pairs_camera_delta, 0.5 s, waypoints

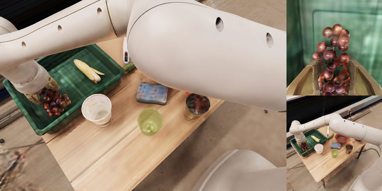R -330 1 641, 1 46 89, 70 -64 32, 70. Camera 618, -1 -45 -89

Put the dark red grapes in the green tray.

position x=+0 y=+3 z=+10 rotation rx=+0.2 ry=-0.4 rz=-0.4 grip=-41
